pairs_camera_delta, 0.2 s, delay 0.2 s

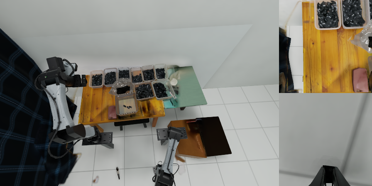R 177 722 1194, 5 54 84, -97 23 -9, 11. L -374 -66 767, -4 -2 100, 100 -7 4, 98. Camera 1428, -2 -49 -87

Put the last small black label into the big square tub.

R: position x=-37 y=-34 z=-63 rotation rx=+2.2 ry=+10.2 rz=+6.1 grip=-5 | L: position x=+0 y=+0 z=+0
